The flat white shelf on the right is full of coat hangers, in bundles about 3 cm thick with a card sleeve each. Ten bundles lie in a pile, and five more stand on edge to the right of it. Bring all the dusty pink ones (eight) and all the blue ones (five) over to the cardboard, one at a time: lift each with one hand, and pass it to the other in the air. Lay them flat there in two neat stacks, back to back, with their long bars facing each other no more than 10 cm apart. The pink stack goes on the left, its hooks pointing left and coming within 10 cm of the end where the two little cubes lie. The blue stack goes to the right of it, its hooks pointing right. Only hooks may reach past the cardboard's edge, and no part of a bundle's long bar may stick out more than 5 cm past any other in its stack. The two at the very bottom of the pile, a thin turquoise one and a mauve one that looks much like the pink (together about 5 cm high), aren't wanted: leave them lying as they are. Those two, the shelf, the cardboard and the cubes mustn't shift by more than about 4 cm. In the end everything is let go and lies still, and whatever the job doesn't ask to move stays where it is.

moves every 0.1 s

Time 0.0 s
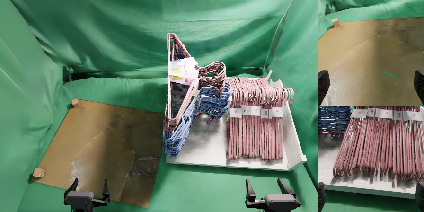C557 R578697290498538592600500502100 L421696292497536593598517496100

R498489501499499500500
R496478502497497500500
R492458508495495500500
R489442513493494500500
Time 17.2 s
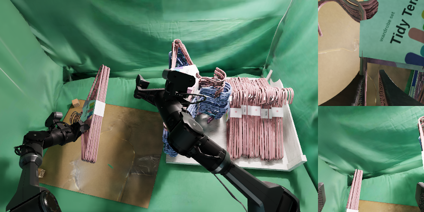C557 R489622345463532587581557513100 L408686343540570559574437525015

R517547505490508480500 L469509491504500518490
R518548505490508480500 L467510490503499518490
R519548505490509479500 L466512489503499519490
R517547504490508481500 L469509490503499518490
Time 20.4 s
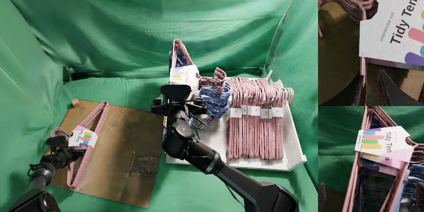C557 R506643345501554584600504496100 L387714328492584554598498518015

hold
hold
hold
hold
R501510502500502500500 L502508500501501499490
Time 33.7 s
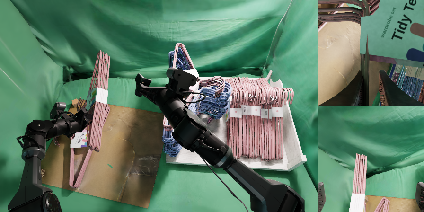C557 R486626347454531583572568514100 L417676347546566559565429529016

R518548505492509480500 L471501488507501517490
R520548504492509479500 L469501489506501518490
R521548504492509479500 L468503489506500519490
R520546504491509479500 L470501490506500517490
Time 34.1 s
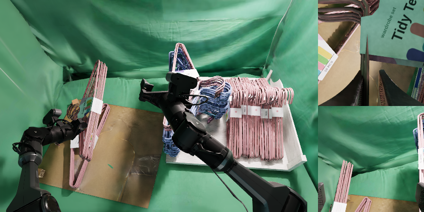C557 R491629346463537585582556512100 L408683343535574558577442527016

R521547504491510479500 L469503490506500518490
R521547503492510478500 L468504489505500519490
R520546503492509480500 L470501491505500518490
R521546503492510479500 L469503490504500518490
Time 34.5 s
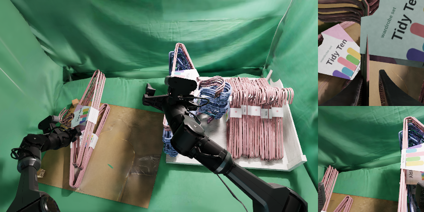C557 R495633346472542586590544508100 L399690338523579557587457525016

R522547503492510478500 L468506489504500519490
R521545502492510480500 L473503491504500517490
R521546502492510479500 L475505490503500518490
R521546502492510480500 L477506491503500518490
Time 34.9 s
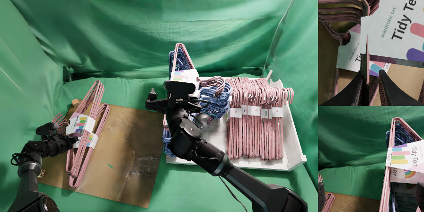C557 R499637345481546587595530505100 L391697333511583554594473523016

R521545502492510480500 L479506492503500517490
R518541502492509484500 L484498496504500512490
R516540502492509485500 L489496499505500510490
R515540503492509486500 L492496500505500510490
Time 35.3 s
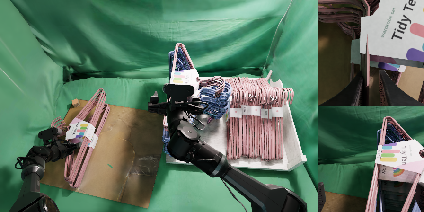C557 R502639345488548587598521502100 L388703330503585553597485519016

R515541503492509486500 L494497500505500509490
R514541503492508486500 L494495501504499508490
R513541503492508487500 L495493502505500508490
R512541503492508487500 L496492503505500507490
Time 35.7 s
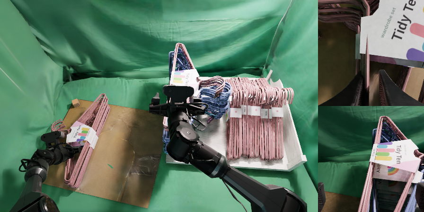C557 R503641344491549587599516501100 L388707329499586552598491517016

R512540503492508487500 L496493503505500507490
R512541503492508487500 L497492504505499506490
R512541503492508488500 L497491504505499505490
R511540503492508489500 L496489505505498504490
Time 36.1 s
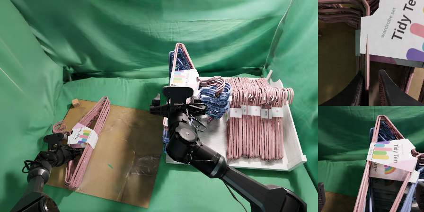C557 R504642344493549587599513500100 L388709328496586551599495515016

R510538503493508490500 L496487505505498504490
R510537503493508490500 L496486506505498503490
R510537503493508490500 L496486506505497502490
R510537503492508491500 L496485506505497502490
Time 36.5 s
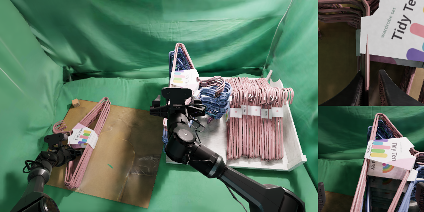C557 R505645345497551586600509498100 L388709328495586551599496515016

R509531502493507493500 L496485506506497502490
R507518501496505496500 L497487505505498502490
R505507500498503499500 L497490504504498501490
R503501500 L499494503
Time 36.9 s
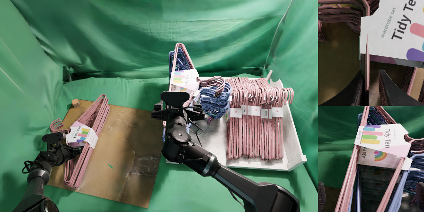C557 R507651345504555584600504493100 L387706329493584554599498516016

L500497502
L500498502
L499498501
L499498501
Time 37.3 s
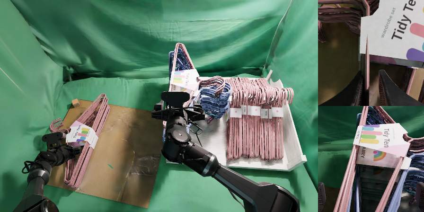C557 R507651344504555583600504493100 L387706329493583555599497517016

hold
hold
hold
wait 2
R498510506500502500500 L499509497
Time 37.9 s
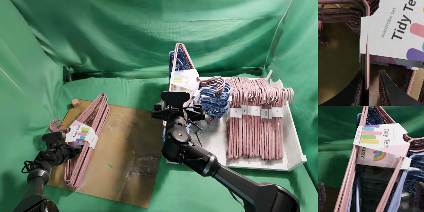C557 R507651345504555583600504493100 L387706329493583555599497517016

R497521512500504500500 L499518494
R498529515500505500500 L499526493500500501490
R500532515500505500500 L500533492
R500526512 L501530493
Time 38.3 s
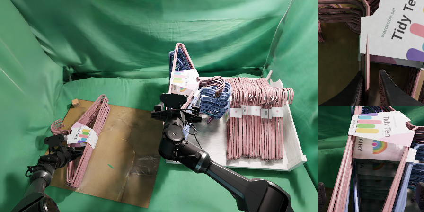C557 R506660348509556582599504486100 L387711329492581557599498517016

R499519509 L501524494
R499510506 L502516495
R499504504 L503512495
R499502503 L505510494497501499490
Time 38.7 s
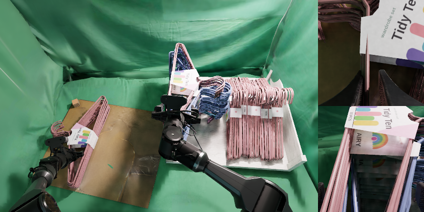C557 R506663349509556582599505485100 L386713329490581558598499518016

R499501502 L506510494497502498490
R499501502501499499460 L506510494497501498526
R499502502501499499460 L506510494497502498526
R500501502501499499460 L506510494497502498519
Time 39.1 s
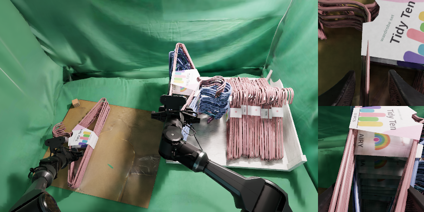C557 R506663349509556583599505487066 L386713329489581558598499519038

R501502501500500499460 L505510494497502498500
R501502501500500499460 L506509495497503499500
R501502501500500499460 L505508495497502499500
R502502501 L504506497
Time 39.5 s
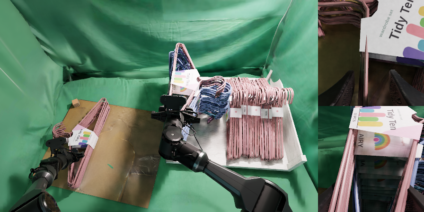C557 R506663349509556583599505487067 L386714328490581557598499518040

R501501501 L502504498
R501502501 L501503499
R501501501 L502496497
L503490494
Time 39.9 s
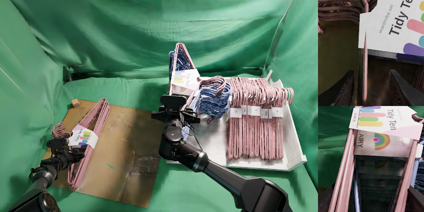C557 R506663349508556583599505487067 L386715327491582556598499518040

R502491501502500500490 L503477491500501499500
R502480501503500501490 L503467489
R503466501504500500490 L501463494502498494500
R503452500506500498490 L498462502503495489500
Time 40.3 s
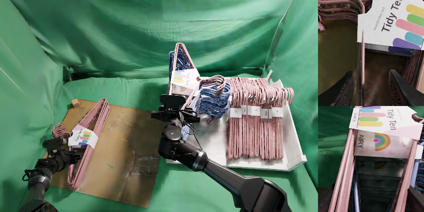C557 R506663350510556582599503487067 L388707324495583555598494517040

R505438499504497504490 L504463510505493483500
R506425496502493510490 L511463514505494480500
R503418496503491518490 L520464517505495478500
R501414495505490522490 L526464520506495476500
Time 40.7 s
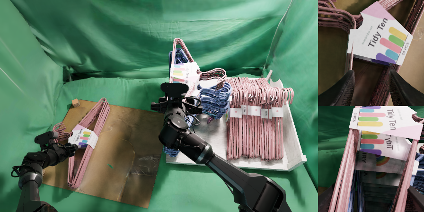C557 R506653351505560580599506489067 L391699327507582557594476522040

R501429494507493518490 L519475515504496483500
R496433495510493519490 L521476516504497483500
R491435496511493522490 L527474519504498481500
R484434498512492525490 L533469523504498478500
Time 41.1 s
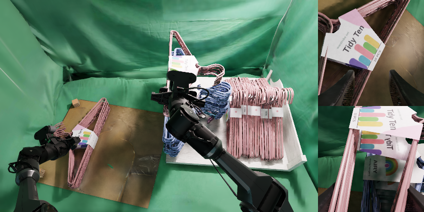C557 R504641351490560580596525493067 L398691332523576560585454526040

R479434500513491527490 L536467524504498476500
R481442500513492522490 L527475518503498482500
R478446500513491521490 L526475518503498482500
R474446500514490522490 L528472520503498481500
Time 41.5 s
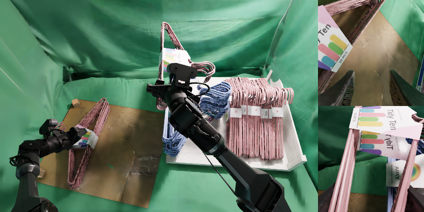C557 R498636354477554581591542497067 L407684337537569562572436528040

R478447499514491520490 L524475517503498484500
R475444497515490522490 L526472518503498483500
R473441496515489523490 L527469519503498481500
R478442495515490521490 L523473516503499484500
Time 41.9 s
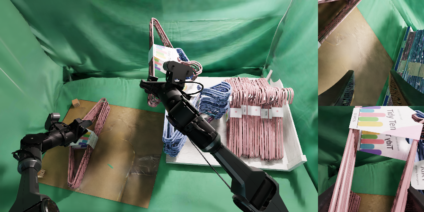C557 R491635356467549581584554502067 L414678341546562564560425529040

R476441494515488522490 L525470517503499483500
R473440493515488524490 L527467518503498481500
R478442492515489521490 L523471516502499484500
R476443491514489523490 L524469516502499482500
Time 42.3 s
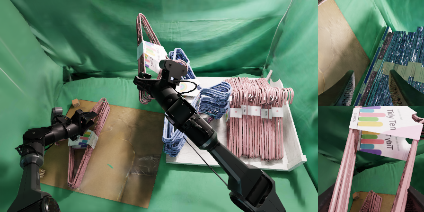C557 R481633358454540579573567509067 L422671347556551566542414530040

R475442489514489525490 L526466517502499481500
R481442489514490522490 L522470514503499484500
R481446488512491523490 L523467515503499482500
R480450488510491525490 L525465516503499481500
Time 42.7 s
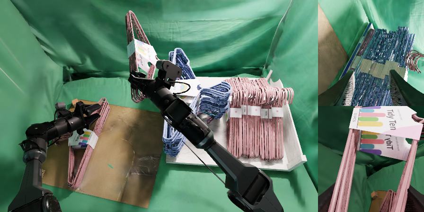C557 R474633359444531577561578513067 L428663351563539567525408530040

R485449488509492523490 L522469514502500484500
R485454488507493524490 L523467514502500482500
R485458488505495525490 L524464515502500481500
R488455488506495523490 L521469512502500484500
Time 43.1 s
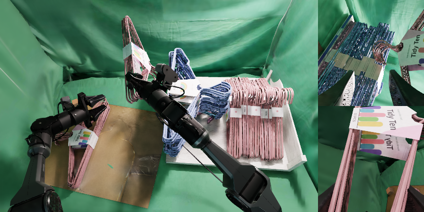C557 R469637360439526575547588507067 L435656356568527568507405531040

R487458489506495522490 L521467512502500483500
R486458489507495521490 L520467512502500484500
R486457489507495521490 L519468513502500484500
R490452488509495517490 L513475510502500489500
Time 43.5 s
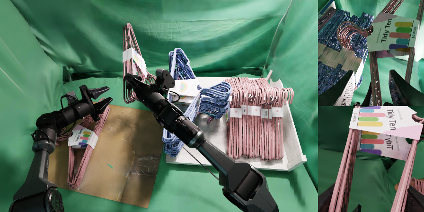C557 R465643362438524575535594499067 L442648359572516567491406532040

R490449486510493516490 L509478509502499491500
R491447485512492516490 L508479508502499491500
R491445486512492516490 L508479508502498491500
R491445485512493516490 L507480507502498492500
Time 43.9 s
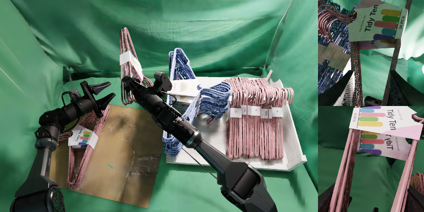C557 R462645362435522573530595498067 L444645360573510567483407532040

R494444487512494515490 L506482507502499494500
R495444487512494515490 L505483506502499495500
R495443487512494514490 L505484506502499495500
R495443487512494513490 L506484505502499495500
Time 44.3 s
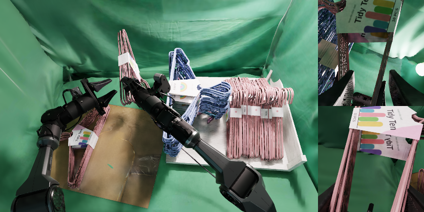C557 R460647363433519572525597497067 L446642362574506568477408533040

R496442486513494513490 L505485505502499495500
R497440486513494512490 L503487504502499497500
R499437485513495512490 L501489503502499498500
R500436485514495511490 L501490503503499499500
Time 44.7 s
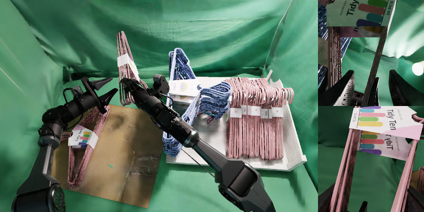C557 R459649363432519571523597496067 L447641363574504568475409533040

R500436485514495511490 L501491502503499499500
R500436485514495511490 L501491502503499499500
R501441485513496510490 L501492502
R502451487510497508490 L500495501
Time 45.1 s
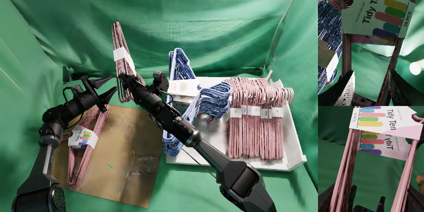C557 R459639362429509570517599504067 L447639363573502568474409531040

R501468491506498505490 L500497500
R500489496503499501490
R498506500
R497514503497500498490
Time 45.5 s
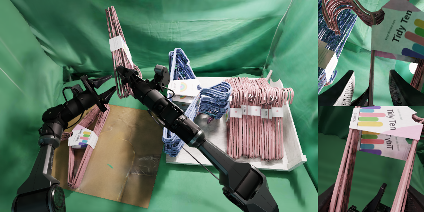C557 R459630360428501569512599511067 L447639363573502568474408530040

R498514503497501498490
R498511502
R498509502
R499506501
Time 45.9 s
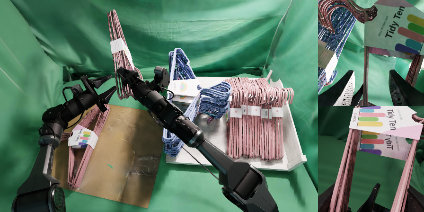C557 R459632361428503570513599509067 L447639363573502568474408530040

R499503500
hold
R500498499
R500498499
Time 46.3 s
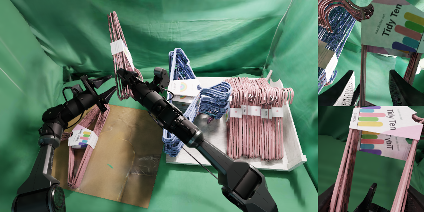C557 R459633361429504570514599509067 L447639363573502568474408530040

hold
hold
L508500502
L516500504499501500500
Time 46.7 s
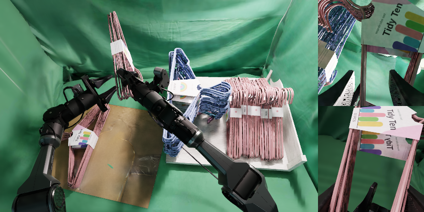C557 R459633361429504570514599509067 L448639363573502568474408530040

L523501511
L526503517498501501500
L521506521
L516509521497501500500
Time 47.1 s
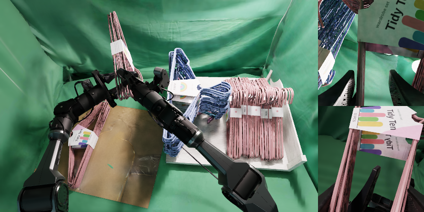C557 R459633361429504570514599509067 L456638367574502567475408531040

L510510517
L506509513
L503507508
L501506505
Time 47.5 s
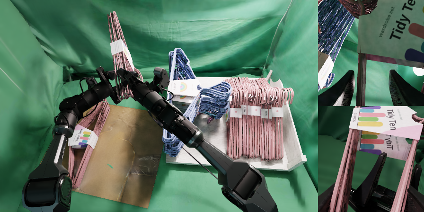C557 R459633361429504570514599509067 L459639371575502566474409532040

L500506503
L500506502
L500506502498499501460
L500506502498500501460
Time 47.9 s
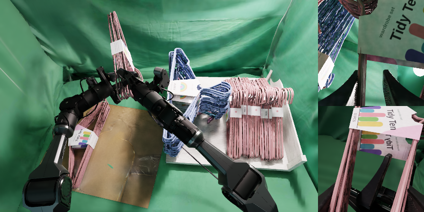C557 R459633361429504570514599509067 L459640371575502567475409532020

L500505502499500501476
L500504501499500501486
L500504501499500501486
L500503501499500501486
